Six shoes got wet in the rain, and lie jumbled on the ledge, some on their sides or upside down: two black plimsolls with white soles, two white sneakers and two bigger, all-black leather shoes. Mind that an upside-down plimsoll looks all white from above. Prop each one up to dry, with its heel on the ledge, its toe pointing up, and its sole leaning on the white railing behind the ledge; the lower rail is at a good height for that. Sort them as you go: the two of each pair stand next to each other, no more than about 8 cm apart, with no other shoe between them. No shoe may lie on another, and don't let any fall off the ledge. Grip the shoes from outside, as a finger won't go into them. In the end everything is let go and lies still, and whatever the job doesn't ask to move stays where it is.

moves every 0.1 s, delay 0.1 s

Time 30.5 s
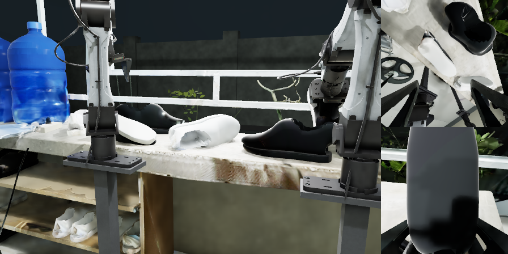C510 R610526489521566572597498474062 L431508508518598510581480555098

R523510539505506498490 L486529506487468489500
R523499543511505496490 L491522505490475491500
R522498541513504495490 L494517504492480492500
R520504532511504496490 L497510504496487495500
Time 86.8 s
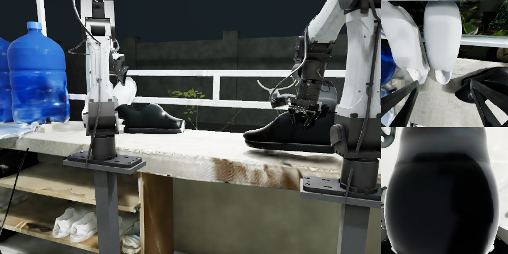C510 R578537453486599499551508585073 L415508563504583555597509479098

R499465517511499501490
R499479512508499501490
R498482510507499501490
R498482510507499501490
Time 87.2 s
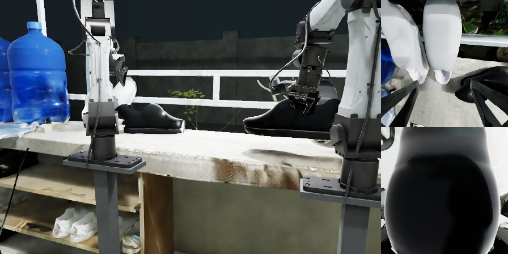C510 R578531455486599503551505586073 L415509563504583555597509479098

R499482510507499501490
R499484509506499501490
R498489505505499501490
R498495502
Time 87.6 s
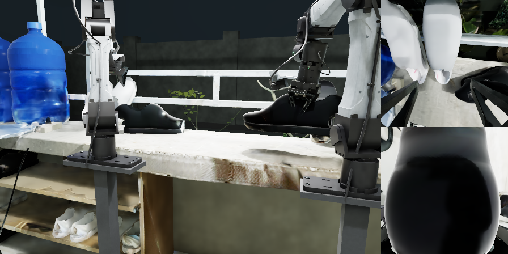C510 R578527457486599507551501586073 L415509563504583555597509479098

R498499500
R498500499
R498501499
R499501500
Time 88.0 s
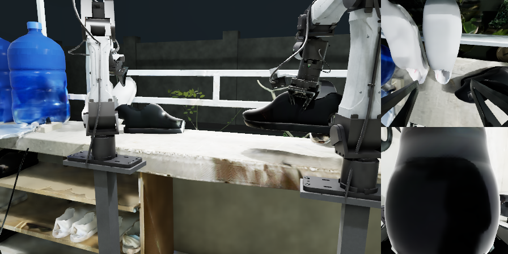C510 R578526457486599509551500586073 L415509563504583555597509479098

hold
hold
hold
R499501504502506501490 L504500496499505502500
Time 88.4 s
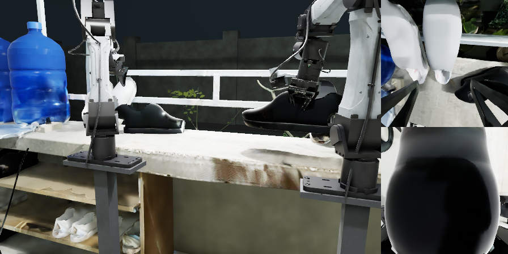C510 R578526457485598509550500586073 L415509563504583555597509479098

R497501509504511502490 L509499492497511503500
R494500517508521503490 L519501486494520505500
R492502520510529505490 L527499485494528506500
R491504521511536506490 L534498489495535506500
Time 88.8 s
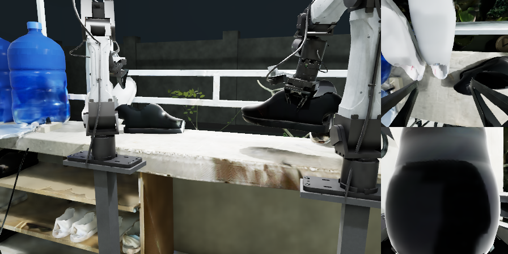C510 R576525463485597519558493581073 L417512558507588547595509469098

R492506520511541507490 L540497493496541506500
R494506521511544507490 L544502495496543506500
R498506522511546507490 L543507495496544506500
R502507524511547506490 L542509496496544506500
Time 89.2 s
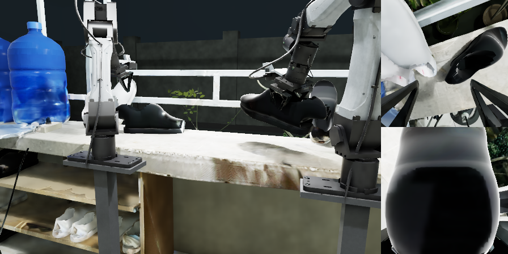C510 R570524472486590540582488556073 L427515552516594531576508436098

R505507525512548506490 L541510496496544506500
R509508526513548506490 L539511497496543505500
R513511527513549505490 L537513497496542506500
R517515526512548504490 L530512498496538506500
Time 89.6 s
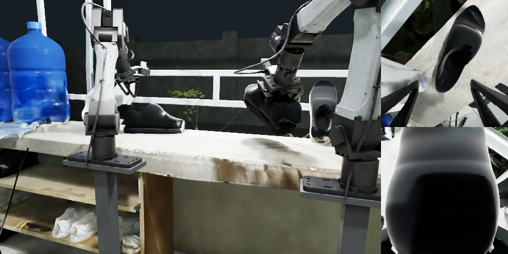C510 R566523482496582558598492519073 L439520548521597512542502409098

R519516524511546503490 L525512498497534505500
R526514531512537500490 L519508500499527504500
R531510540512527498490 L515505501500521503500
R534504548513518495490 L510500503501513502500
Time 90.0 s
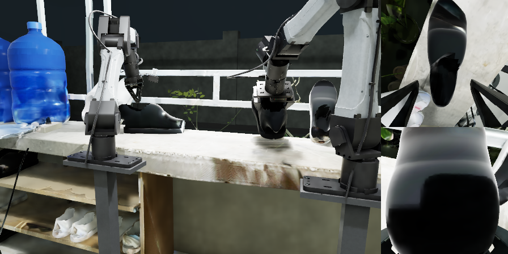C510 R566528491511576564599498485073 L446526546519598499511496401098

R535500551512513493490 L507498504502508501500
R536496551515511492490 L506497504502505500500
R534496547516509490490 L506496504502503500500
R531499538514508490490 L506496504
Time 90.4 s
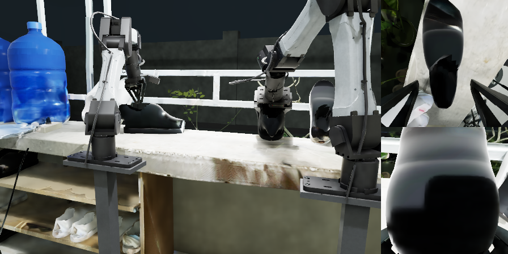C510 R571531506517567572597501477073 L446526546517599497504496400098

R529500532512507490490 L507496504
R526499522509507491490 L506497503
R523497514506507492490 L504499502
R521497509504507493490
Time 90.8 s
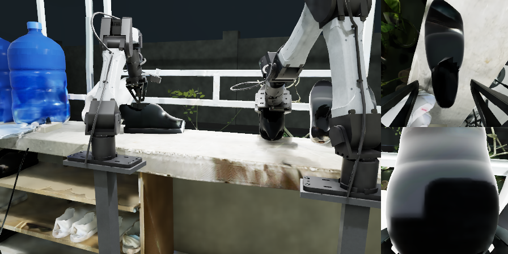C510 R574532514519558579597499477073 L447525547517599498502498400098

R521498507503508495490
R520497506503508495490
R520497507504508496490
R520497507504508496490
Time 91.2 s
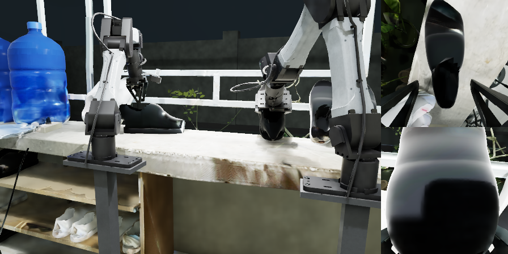C510 R574533515520557579597497477073 L448525547517599498502498400098

R519497505503508496490
R518497503502507497490
R517497502502507497490
R516496502502507498490
